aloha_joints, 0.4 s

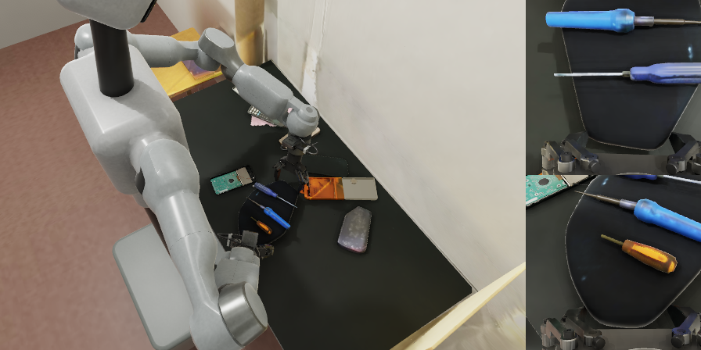R joints 1 -9 -105 124 41 0 3, 185 -260 32, 36 43 -83, 75 -66 -2, 89. L joints -5 -88 67 -62 4 -9 70, 389 -143 41, -28 -21 -94, -40 91 -8, 89. Camera -59 -719 1286, 27 45 -85, 86 -52 0
[-0.084, -1.531, 1.164, -1.090, 0.066, -0.157, 1.214, 1.00, 0.018, -0.165, -1.825, 2.165, 0.713, -0.001, 0.058, 1.00]

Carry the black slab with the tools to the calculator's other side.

[-0.096, -1.525, 1.150, -1.123, 0.046, -0.148, 1.231, 0.87, 0.032, -0.212, -1.787, 2.204, 0.702, -0.019, 0.029, 0.87]
